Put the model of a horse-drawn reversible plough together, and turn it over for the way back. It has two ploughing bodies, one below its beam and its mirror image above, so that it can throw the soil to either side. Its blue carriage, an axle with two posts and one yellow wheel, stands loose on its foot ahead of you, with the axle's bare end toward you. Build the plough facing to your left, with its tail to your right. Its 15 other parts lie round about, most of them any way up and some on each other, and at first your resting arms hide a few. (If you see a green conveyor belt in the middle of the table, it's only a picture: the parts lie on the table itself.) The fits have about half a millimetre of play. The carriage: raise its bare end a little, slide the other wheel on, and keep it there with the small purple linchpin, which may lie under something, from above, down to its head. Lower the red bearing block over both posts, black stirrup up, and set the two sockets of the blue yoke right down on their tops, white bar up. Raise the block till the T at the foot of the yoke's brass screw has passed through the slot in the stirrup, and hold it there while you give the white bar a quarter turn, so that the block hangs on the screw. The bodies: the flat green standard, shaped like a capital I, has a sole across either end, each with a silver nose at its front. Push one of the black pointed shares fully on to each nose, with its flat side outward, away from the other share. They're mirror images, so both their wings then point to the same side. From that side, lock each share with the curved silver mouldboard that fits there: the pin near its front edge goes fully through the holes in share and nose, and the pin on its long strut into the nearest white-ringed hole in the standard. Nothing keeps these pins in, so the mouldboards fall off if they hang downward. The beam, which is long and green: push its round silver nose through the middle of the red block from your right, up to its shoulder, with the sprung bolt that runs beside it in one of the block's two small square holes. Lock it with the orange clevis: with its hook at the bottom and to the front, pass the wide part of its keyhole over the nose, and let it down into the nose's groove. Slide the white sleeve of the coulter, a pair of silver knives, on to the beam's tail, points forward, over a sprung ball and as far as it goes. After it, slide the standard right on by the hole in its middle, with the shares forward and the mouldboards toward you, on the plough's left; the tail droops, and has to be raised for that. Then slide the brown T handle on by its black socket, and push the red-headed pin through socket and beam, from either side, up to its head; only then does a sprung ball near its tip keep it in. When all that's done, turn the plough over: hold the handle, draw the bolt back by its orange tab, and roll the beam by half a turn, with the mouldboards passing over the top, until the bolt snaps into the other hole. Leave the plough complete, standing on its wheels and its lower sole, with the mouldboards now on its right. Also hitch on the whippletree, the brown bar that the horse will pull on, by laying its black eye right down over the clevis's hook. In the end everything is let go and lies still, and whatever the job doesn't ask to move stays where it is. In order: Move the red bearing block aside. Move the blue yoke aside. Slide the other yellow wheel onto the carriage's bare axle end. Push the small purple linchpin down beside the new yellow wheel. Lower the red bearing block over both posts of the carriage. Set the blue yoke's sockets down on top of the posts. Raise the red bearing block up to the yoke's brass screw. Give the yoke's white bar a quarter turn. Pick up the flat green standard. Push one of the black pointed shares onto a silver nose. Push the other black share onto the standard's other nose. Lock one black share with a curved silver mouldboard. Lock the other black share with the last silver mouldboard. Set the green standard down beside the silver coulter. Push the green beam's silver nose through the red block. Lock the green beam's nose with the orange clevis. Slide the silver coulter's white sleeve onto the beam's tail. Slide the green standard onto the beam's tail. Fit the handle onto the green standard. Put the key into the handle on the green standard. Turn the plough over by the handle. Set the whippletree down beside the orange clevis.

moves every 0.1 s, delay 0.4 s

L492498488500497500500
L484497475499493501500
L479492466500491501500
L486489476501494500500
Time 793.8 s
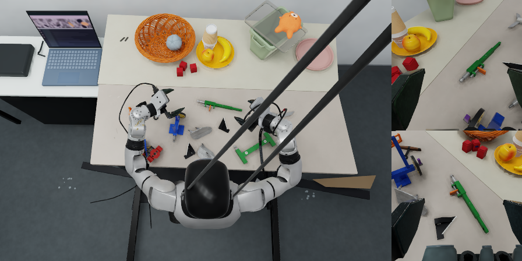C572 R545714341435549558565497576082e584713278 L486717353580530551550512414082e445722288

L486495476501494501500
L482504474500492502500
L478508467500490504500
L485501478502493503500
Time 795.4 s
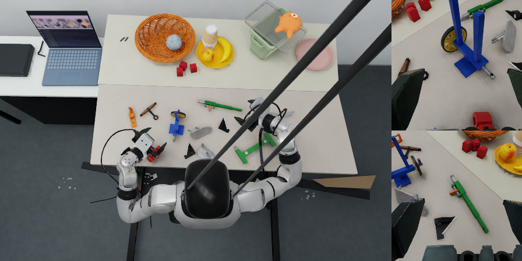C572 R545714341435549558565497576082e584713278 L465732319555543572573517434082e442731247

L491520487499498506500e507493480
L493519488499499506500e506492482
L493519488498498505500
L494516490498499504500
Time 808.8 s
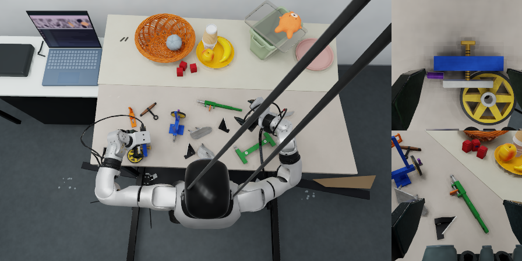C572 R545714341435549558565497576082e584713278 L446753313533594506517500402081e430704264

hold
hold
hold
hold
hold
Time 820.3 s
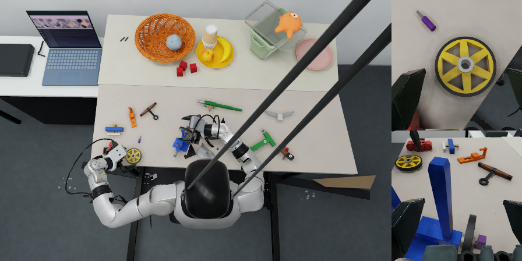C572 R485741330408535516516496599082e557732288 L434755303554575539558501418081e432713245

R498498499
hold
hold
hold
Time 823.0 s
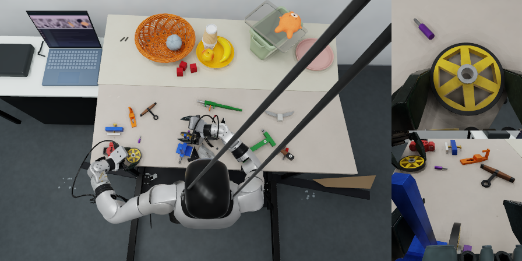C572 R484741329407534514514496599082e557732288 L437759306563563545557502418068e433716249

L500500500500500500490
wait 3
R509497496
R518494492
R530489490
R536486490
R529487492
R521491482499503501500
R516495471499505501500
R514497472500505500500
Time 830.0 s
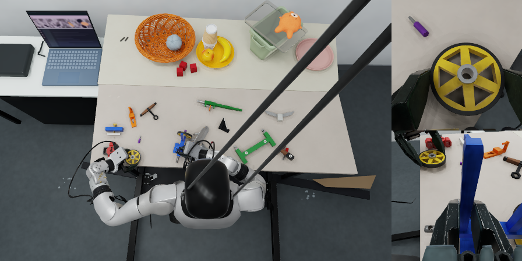C572 R481743308411537526526496596010e560739275 L436758303561567542556501417068e432713247

R500492543495495504491 L528488505524529523490
R500493539495495505491 L528490504523528523490
R501494536496496504491 L528491504523528523490
R501498525497498504491 L527494504523528523490
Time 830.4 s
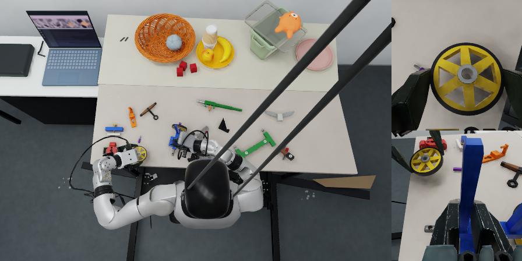C572 R475742315410539521522498598010e554736283 L444751306558571541529529409068e432710244

R501500517499499503491 L527496504523529523490
R500499509500500503491 L527498503522529523490
R501499507 L528500502521528523490
R502499505 L528503501521528523490
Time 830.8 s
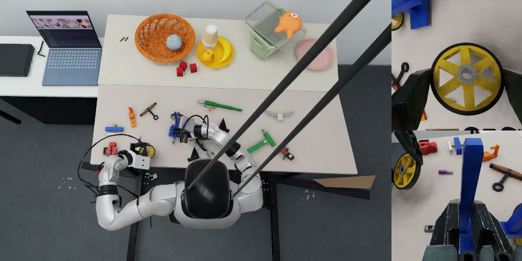C572 R475742329409539512515505599010e550730292 L454749307549577541482555419068e432711244

R502499505 L528505501521528523490
R502499505 L528506501521528523490
R502499505 L528507501521528523490
R502499504 L528508503520528523490
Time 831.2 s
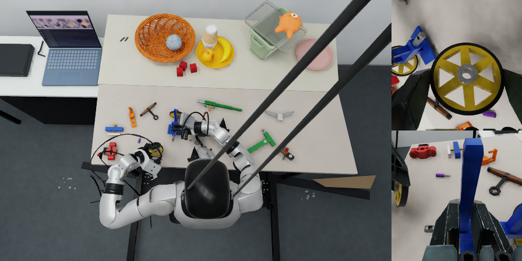C572 R474742331407536509512506599010e549729293 L462749309541579546442561447068e433713245

R501499503 L528508504520528523490
L522507511513519516490
L515506516507511508490
L507504511501504503490
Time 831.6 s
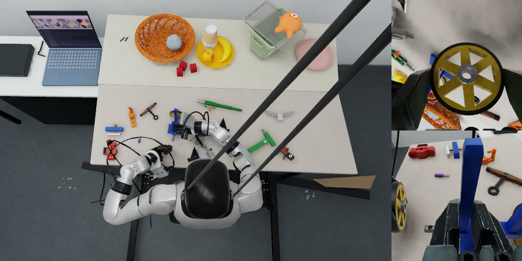C572 R475742331407536510513506599010e549729293 L471751310535577553414549485068e433718249

L502505503
L502502499
L503499500
L502498500
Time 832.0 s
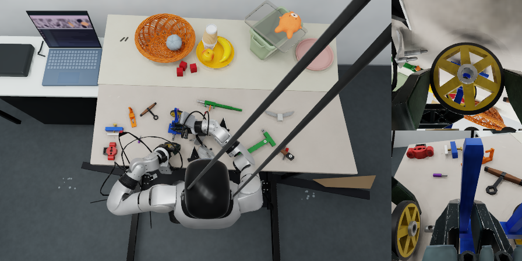C572 R475742332407536511514506599010e549729293 L477752316533575557407534510068e434721256

L503498500
L502498500
L502498500
hold
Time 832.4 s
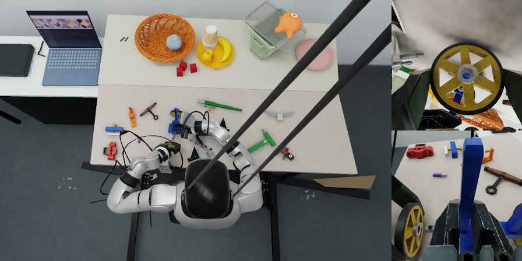C572 R475742332407536511514506599010e549729293 L477753316532576556406533510068e434721257

hold
hold
hold
L500497504
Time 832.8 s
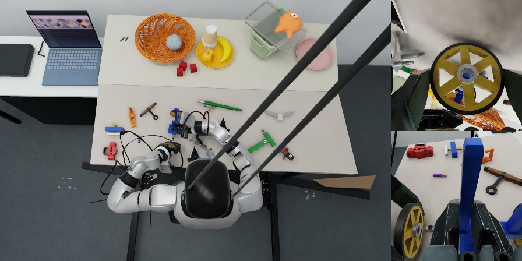C572 R475742332407536511514506599010e549729293 L477753316533576556406533510068e434721257

L500494507499501500490
L499497505
L498501501
L499503499
L499502500
L498502500
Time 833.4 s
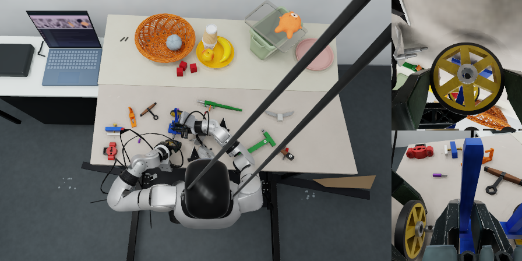C572 R475742332407536511514506599010e549729293 L478751317534575557406533512068e434721259

L498502500
hold
hold
hold
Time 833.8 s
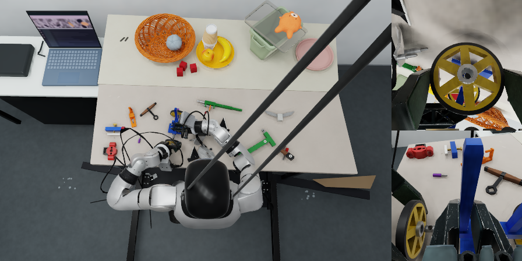C572 R475742332407536511514506599010e549729293 L478751318534576556406533512068e434721260

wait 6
L500500501
L500500502
L501500503
L501500503
L501500503
L501500503
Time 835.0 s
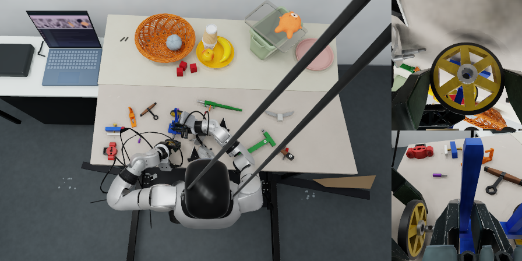C572 R475742332407536511514506599010e549729293 L478752318534576555406533511068e434720260

L501500504
L501500504
L501499503
L500499502
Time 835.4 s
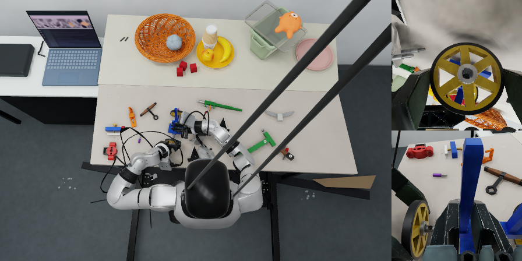C572 R475742332407536511514506599010e549729293 L478752318534576555406533511068e434721261

hold
hold
hold
hold
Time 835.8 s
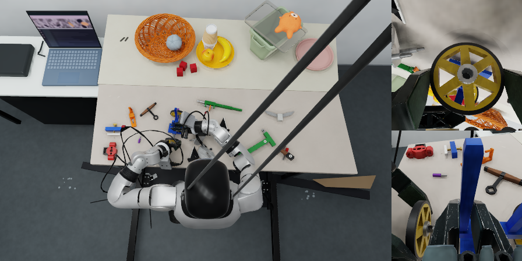C572 R475742332407536511514506599010e549729293 L478752319533577555406533511068e434721262

hold
L501499504
L501499507
L502500507
L502501507
L502501507
L501501507
L501500507
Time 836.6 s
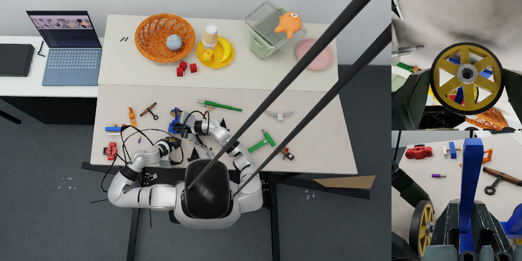C572 R475742332407536511514506599010e549729293 L478752321533576555406533512068e434721263

L501500508
L501500507
L501500506
L501500505
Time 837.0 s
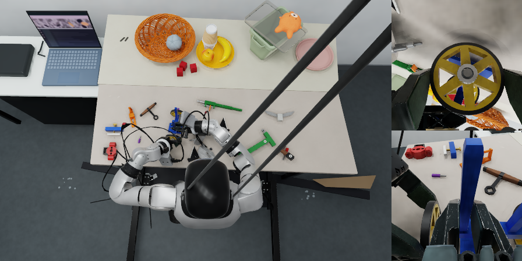C572 R475742332407536511514506599010e549729293 L478752323533576555406533511068e435722266

L501500504
L501500504
L501500503
L501500502
